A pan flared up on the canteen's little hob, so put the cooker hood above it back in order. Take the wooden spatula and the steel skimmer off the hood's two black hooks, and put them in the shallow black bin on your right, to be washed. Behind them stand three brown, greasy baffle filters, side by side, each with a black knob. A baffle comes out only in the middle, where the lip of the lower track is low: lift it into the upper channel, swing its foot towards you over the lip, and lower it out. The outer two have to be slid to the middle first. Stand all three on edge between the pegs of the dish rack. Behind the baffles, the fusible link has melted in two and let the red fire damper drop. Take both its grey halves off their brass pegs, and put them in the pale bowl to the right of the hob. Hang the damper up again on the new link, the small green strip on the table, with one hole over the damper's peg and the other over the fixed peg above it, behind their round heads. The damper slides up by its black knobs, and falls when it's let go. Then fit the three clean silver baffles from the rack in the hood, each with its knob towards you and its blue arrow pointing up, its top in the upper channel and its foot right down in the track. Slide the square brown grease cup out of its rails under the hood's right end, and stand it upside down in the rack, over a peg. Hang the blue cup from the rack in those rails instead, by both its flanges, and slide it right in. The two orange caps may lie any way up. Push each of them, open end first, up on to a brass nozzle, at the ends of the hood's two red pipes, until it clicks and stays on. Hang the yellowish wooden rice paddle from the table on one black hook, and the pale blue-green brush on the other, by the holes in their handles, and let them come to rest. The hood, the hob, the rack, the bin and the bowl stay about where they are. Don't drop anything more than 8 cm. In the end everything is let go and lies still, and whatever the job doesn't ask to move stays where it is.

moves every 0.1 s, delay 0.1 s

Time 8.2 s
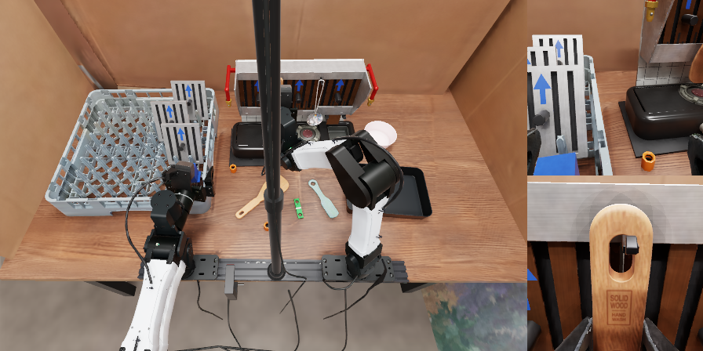C559 R512662415500502600600498500026 L453674362522509597598499478088

R501486498502500502490
R501483497503500502490
R501480497503500503490
R501480497503500503490
R500481494503500503490
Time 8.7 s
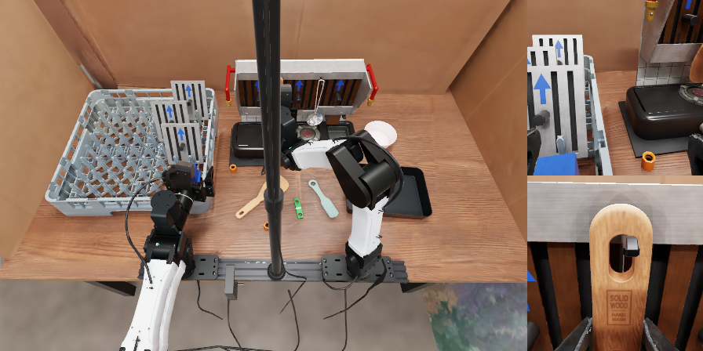C559 R512662415500502600600498500026 L453674362522509597598499478088

R500483491503500502490
R500485489503500502490
R500487487502500502490
R501489485
R501490483
R500492481
R501491480
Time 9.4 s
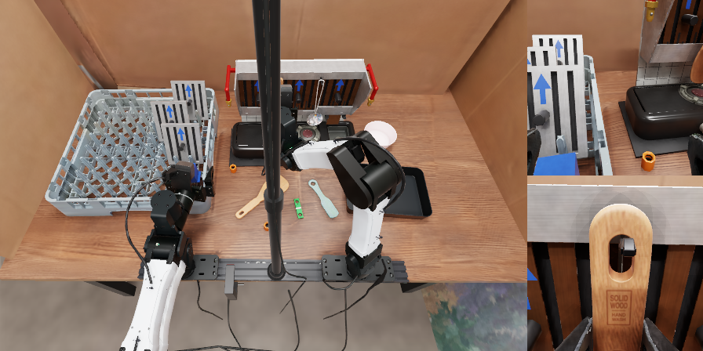C559 R513662414500502600600498500026 L453674362522509597598499478088

R501491481502501502490
R501491481502501503490
R501491481502501503490
R501492480
R501493480
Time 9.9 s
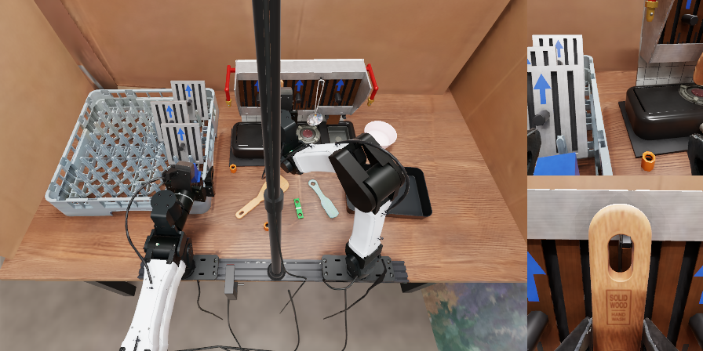C559 R513661411500502600600499500026 L453674362522509597598499478088

R502493480
R502493481
R502494485501500500490
R503494489501500500490
R503493490
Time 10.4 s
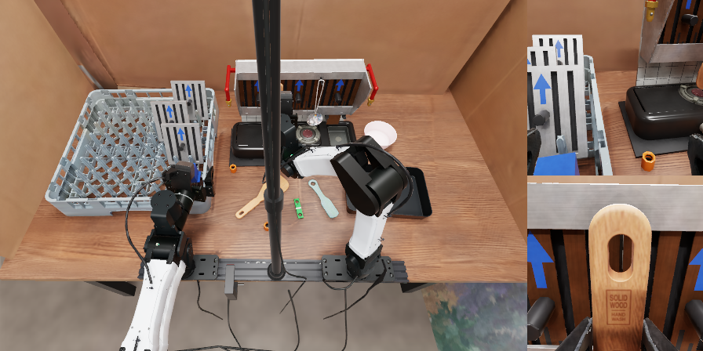C559 R512662408500503600600498500026 L453674362522509597598499478088

R503492490
R503492490
R503492490
R503492490
R503492490
R501493492
R500496495
R500500497
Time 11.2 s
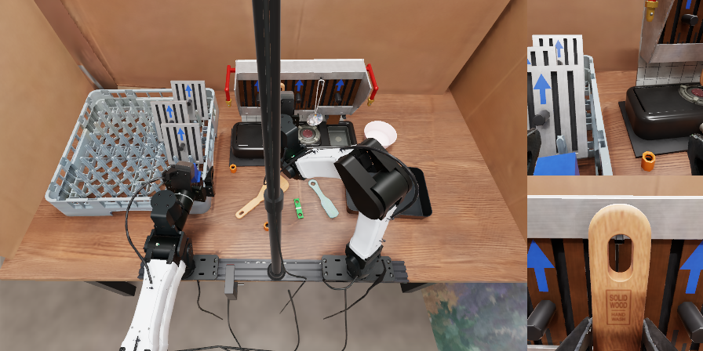C559 R513660406500502600600499500026 L453674362522509597598499478088

hold
hold
hold
hold
hold
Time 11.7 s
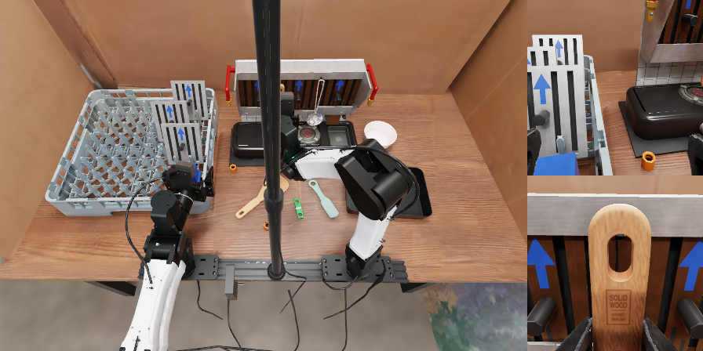C559 R513660406500502600600499500026 L453674362522509597598499478088

hold
R500499487
R501499473500500499490
R514496471496496493490
R527493477493493487490
R532495483490489484490
R531499489489487484490
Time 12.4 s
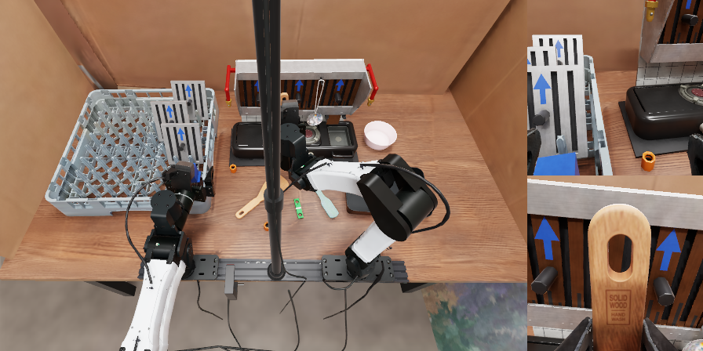C559 R518659395497509600599489504026 L453674362522509597598499478088

R526510489487484484490
R522516488486483484490
R520520485485482485490
R519521483485481486490
R518516484486481487490
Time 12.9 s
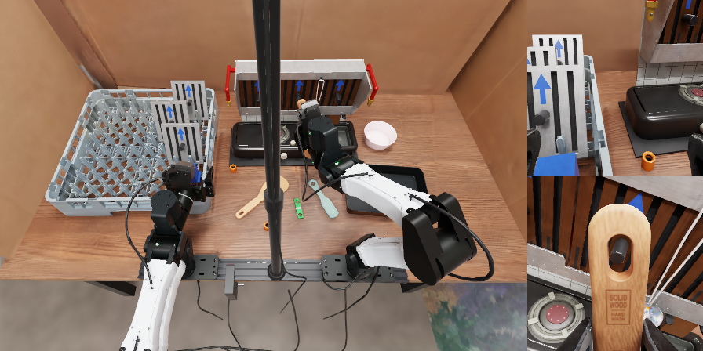C559 R532662388489529595594472519026 L453674362522509597598499478088

R517511485487481488490
R516512484487481488490
R517510483487480489490
R512507486490482492490
R507505490492484494490
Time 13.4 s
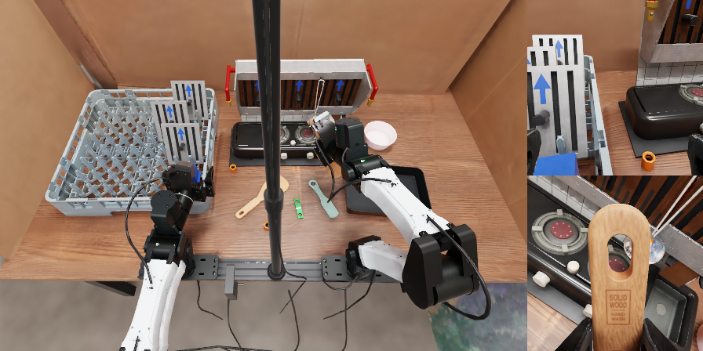C559 R545672378481555581583465543026 L453674362522509597598499478088

R504506491493486495490
R507508492493489496490
R517507493490488494490
R526506494488486492490
R530506496488483491490
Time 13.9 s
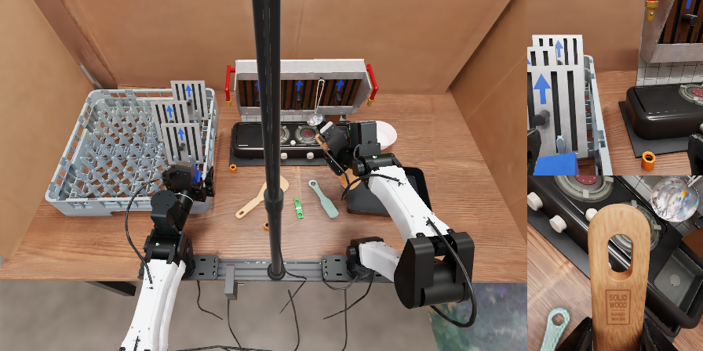C559 R553680370477572566572467561026 L453674362522509597598499478088

R529509495489481490490
R518506498493484493490
R512504499496486495490
R511505498495488496490
R515509496493490495490
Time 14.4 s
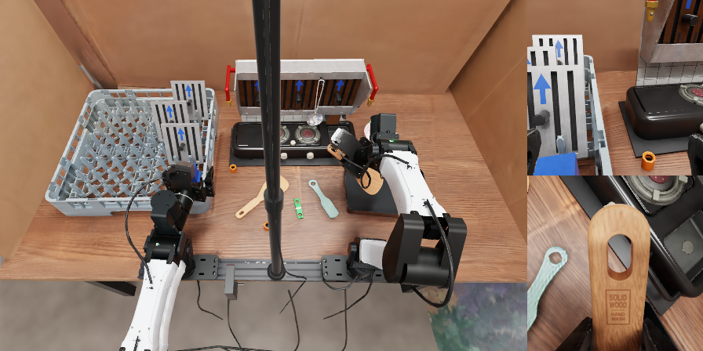C559 R563684366478583551559470575026 L453674362522509597598499478088

R516510496493490494490
R525509497491489492490
R536509498490488490490
R534506502492490491490
R533509497491487490490
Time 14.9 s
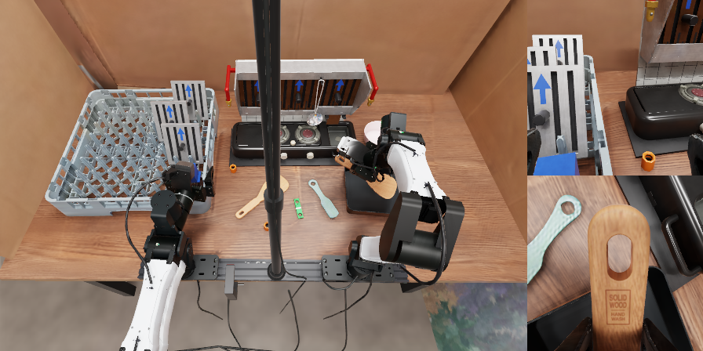C559 R573689361482592534545477586026 L453674362522509597598499478088

R534513491488485490490
R527510494491488492490
R528512491490487492490
R530512487488486492490
R535516482485484491490
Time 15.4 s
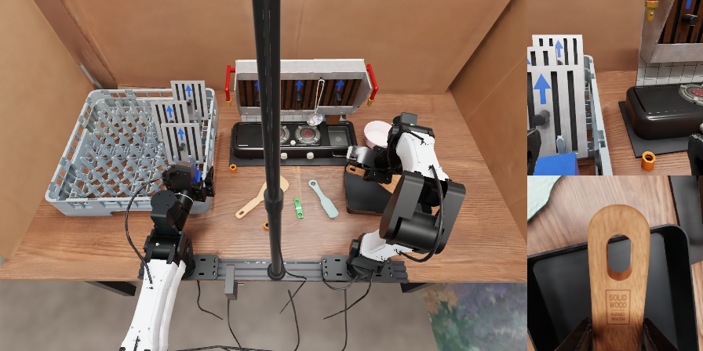C559 R583693356488598519529485595026 L453674362522509597598499478088

R536518480484482490490
R527526482487485493490
R519534483489489496490
R510532485491493499490
R505535485491497501490
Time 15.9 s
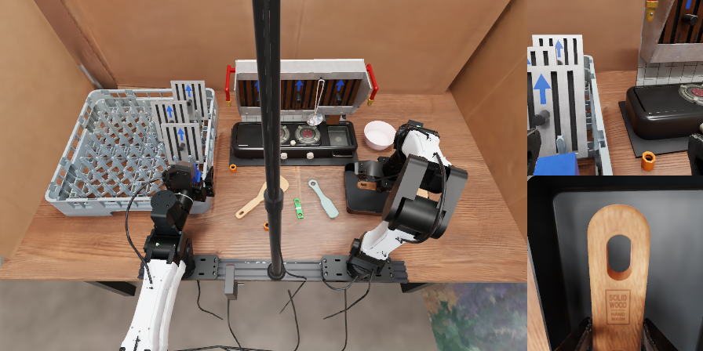C559 R593701349497600502510498599026 L453674362522509597598499478088

R503533491494499501490
R501532491494501502490
R500529490494502503490
R500525491495502503490
R500522492495502503490
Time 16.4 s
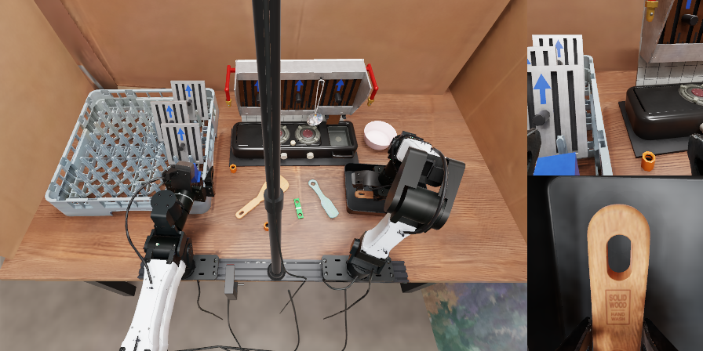C559 R594711348498600500507500600026 L453674362522509597598499478088

R499519491495502503490
R499517493496502503490
R498517494496501503490
R497517495496501503490
R496517495496501502490
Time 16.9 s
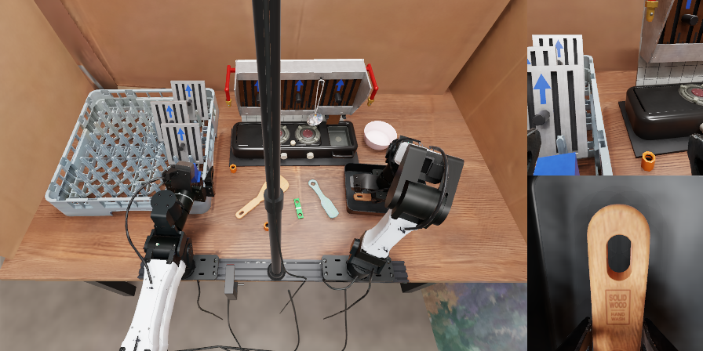C559 R594716348499600501507499600026 L453674362522509597598499478088

R496514494496502502490
R496512493496502503490
R496510493496502503490
R496509494496502503490
R497509494496502503490
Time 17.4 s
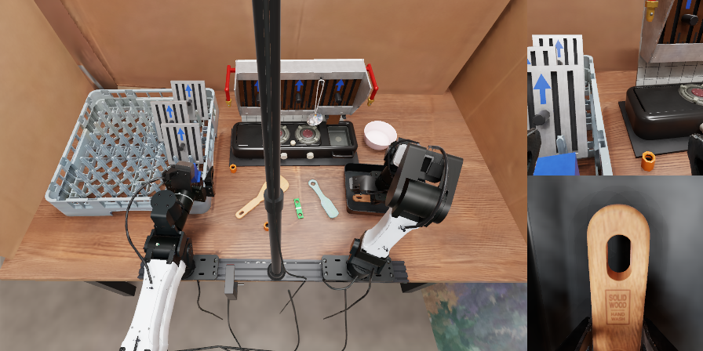C559 R594718348499600502507499600026 L453674362522509597598499478088

R497509494496502503490
R497507495496501502490
R498504497498501502490
R499501499
hold
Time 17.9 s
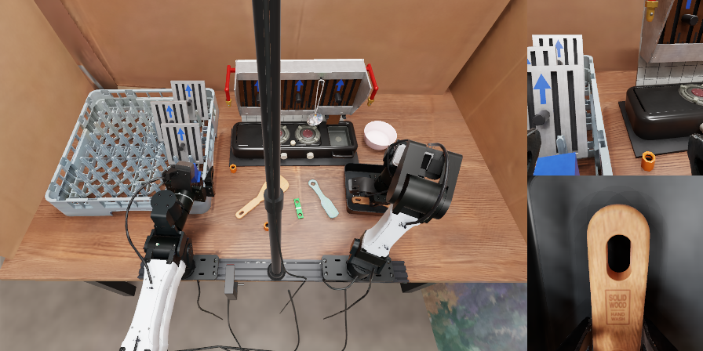C559 R593720347497600498508502600026 L453674362522509597598499478088

hold
R499500501500500501516
R499500501500500501516
R500499501500500500514
hold
hold
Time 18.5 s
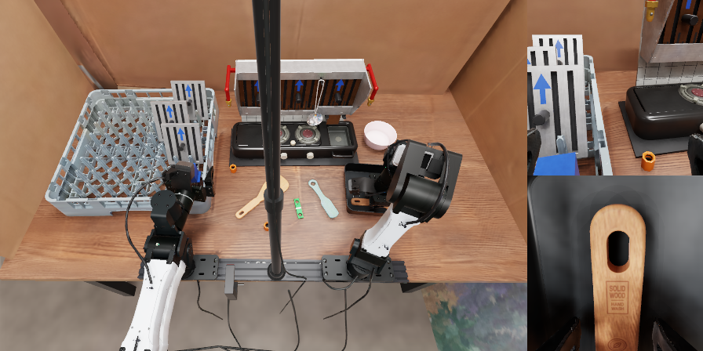C559 R593720347497600498508503600040 L453674362522509597598499478088

hold
R502480507503500499500
R504462512505500499500
R504448515507500498500
R504444516508500498500
R495451516510502501500
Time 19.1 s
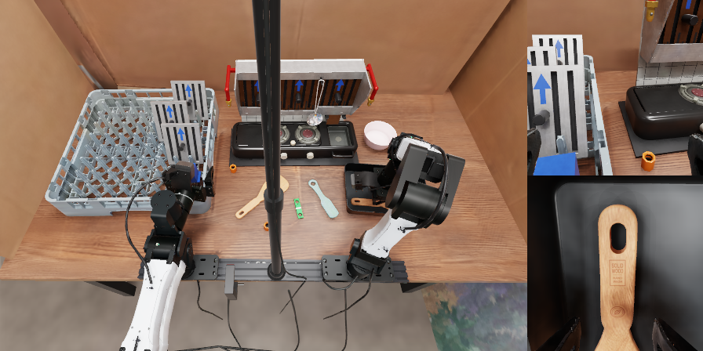C559 R593710347496600497508504600040 L453674362522509597598499478088

R487457520513505504500
R480469520516509508512
R475479519517512511512
R473483519517514513506
R471485517516515514500
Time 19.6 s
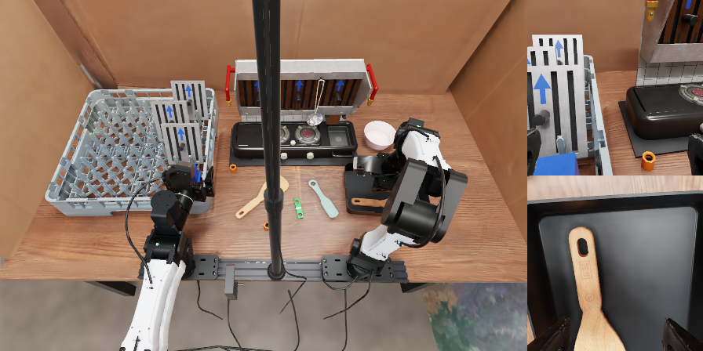C559 R590698353492599511516490598051 L453674362522509597598499478088

R470484516515515516500
R469482516515515516500
R468481516515514517500
R468481515515514518500
R468481514514514520500
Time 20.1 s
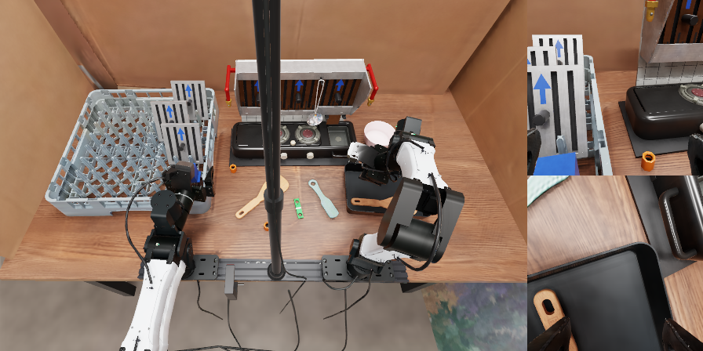C559 R581693362482591536537472589052 L453674362522509597598499478088

R467481512513514520500
R467481512512514521500
R467481512512514521500
R470483513512515520500
R472485513511516519500
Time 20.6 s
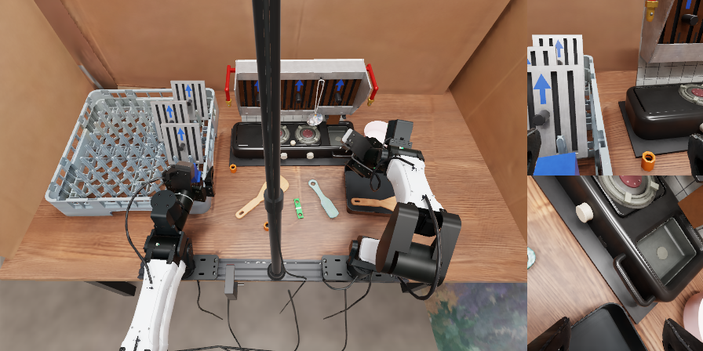C559 R569685371473573563559461571052 L453674362522509597598499478088

R475486514510517519500
R478486515510518519500
R482489517509519518500
R484492517508520517500
R487491517508520517500
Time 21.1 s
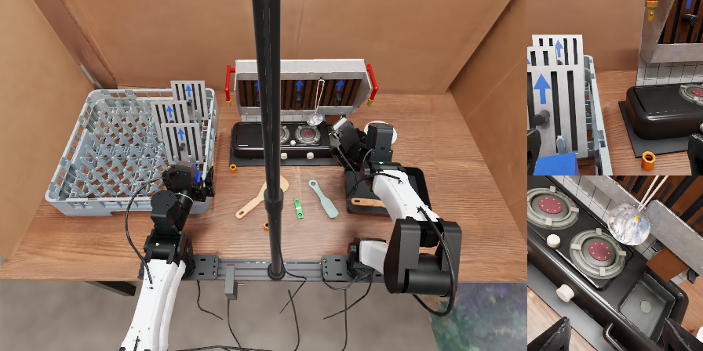C559 R557677381470550581577461552052 L453674362522509597598499478088

R490491517508521517500
R493491516508521517500
R495490516509520518500
R496489514510520518500
R497489512509519518500
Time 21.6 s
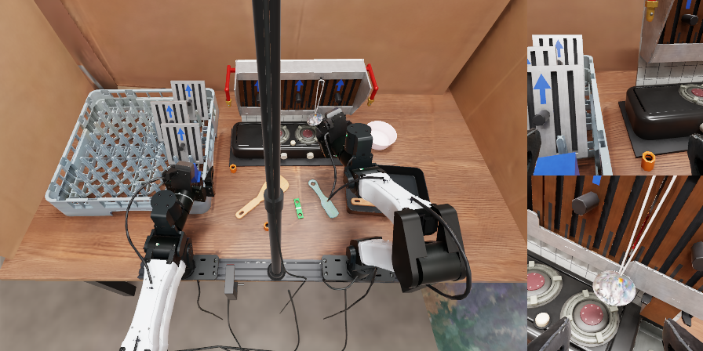C559 R549670389476530592590470533052 L453674362522509597598499478088

R501490512509520519500
R507489512510521519500
R501485514510518520500
R494480515511515520500
R498482523508511515500
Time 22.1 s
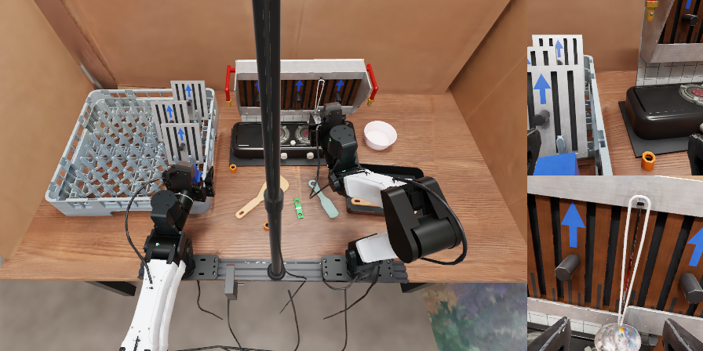C559 R543663396490507599599490511052 L453674362522509597598499478088

R505482531506509510500
R509485524505507506500
R508488522504505503500
R509489522503505501500
R507489523503504501500
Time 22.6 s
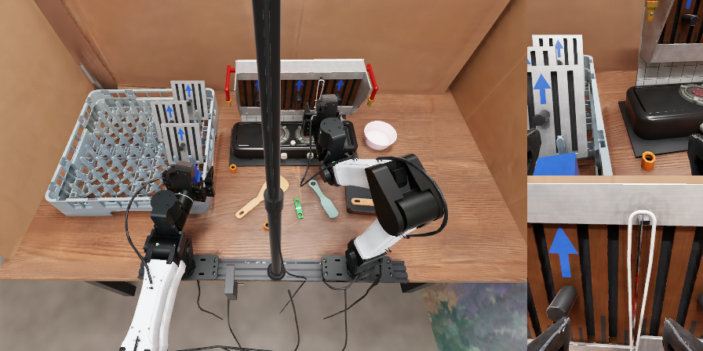C559 R541662405494502600600499506052 L453674362522509597598499478088

R506490517503503501500
R507493513502503500500
R507494512502503500500
R507494512502503500500
R507495511501503500500
